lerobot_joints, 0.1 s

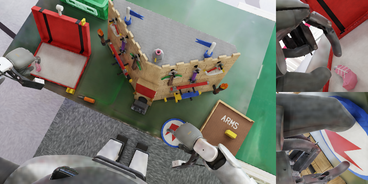R joints -30 -45 72 -98 80 9 -19, 262 -188 17, 11 -17 -98, 47 88 -9, 72, tips 96 76 120, 82 190 113, 44 105 59, 26 112 67, 5 111 69. L joints -16 67 -53 -70 -38 13 -5, 340 546 47, 9 24 -97, -93 37 0, 25, tips 47 -104 136, 37 -154 130, 12 -108 69, -7 -113 76, -29 -111 74. Camera 183 -33 974, 22 9 -97, 36 -93 0
{"right_j1.pos": -29.5, "right_j2.pos": -44.9, "right_j3.pos": 71.6, "right_j4.pos": -98.3, "right_j5.pos": 80.2, "right_j6.pos": 8.9, "right_j7.pos": -19.2, "right_grip.pos": 76, "right_thumb_x.pos": 96.1, "right_thumb_y.pos": 76.0, "right_thumb_z.pos": 119.5, "right_index_x.pos": 81.8, "right_index_y.pos": 190.5, "right_index_z.pos": 113.0, "right_middle_x.pos": 44.2, "right_middle_y.pos": 104.8, "right_middle_z.pos": 59.5, "right_ring_x.pos": 25.9, "right_ring_y.pos": 111.9, "right_ring_z.pos": 67.1, "right_little_x.pos": 4.9, "right_little_y.pos": 111.4, "right_little_z.pos": 69.4, "left_j1.pos": -15.6, "left_j2.pos": 67.3, "left_j3.pos": -53.5, "left_j4.pos": -69.9, "left_j5.pos": -37.9, "left_j6.pos": 12.9, "left_j7.pos": -5.3, "left_grip.pos": 27, "left_thumb_x.pos": 46.5, "left_thumb_y.pos": -103.9, "left_thumb_z.pos": 136.1, "left_index_x.pos": 37.3, "left_index_y.pos": -153.7, "left_index_z.pos": 130.3, "left_middle_x.pos": 11.9, "left_middle_y.pos": -107.9, "left_middle_z.pos": 69.2, "left_ring_x.pos": -7.1, "left_ring_y.pos": -113.0, "left_ring_z.pos": 75.6, "left_little_x.pos": -28.9, "left_little_y.pos": -110.5, "left_little_z.pos": 74.2}

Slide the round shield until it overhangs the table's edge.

{"right_j1.pos": -30.7, "right_j2.pos": -45.0, "right_j3.pos": 72.8, "right_j4.pos": -97.2, "right_j5.pos": 81.9, "right_j6.pos": 6.6, "right_j7.pos": -21.5, "right_grip.pos": 80, "right_thumb_x.pos": 96.1, "right_thumb_y.pos": 76.6, "right_thumb_z.pos": 119.7, "right_index_x.pos": 81.8, "right_index_y.pos": 190.1, "right_index_z.pos": 113.2, "right_middle_x.pos": 44.2, "right_middle_y.pos": 104.8, "right_middle_z.pos": 59.4, "right_ring_x.pos": 25.9, "right_ring_y.pos": 111.9, "right_ring_z.pos": 67.1, "right_little_x.pos": 4.9, "right_little_y.pos": 111.4, "right_little_z.pos": 69.4, "left_j1.pos": -15.6, "left_j2.pos": 67.3, "left_j3.pos": -53.5, "left_j4.pos": -69.9, "left_j5.pos": -37.9, "left_j6.pos": 12.9, "left_j7.pos": -5.3, "left_grip.pos": 31, "left_thumb_x.pos": 46.5, "left_thumb_y.pos": -104.2, "left_thumb_z.pos": 136.1, "left_index_x.pos": 37.3, "left_index_y.pos": -153.1, "left_index_z.pos": 130.2, "left_middle_x.pos": 11.9, "left_middle_y.pos": -107.9, "left_middle_z.pos": 69.2, "left_ring_x.pos": -7.1, "left_ring_y.pos": -113.0, "left_ring_z.pos": 75.6, "left_little_x.pos": -28.9, "left_little_y.pos": -110.6, "left_little_z.pos": 74.2}
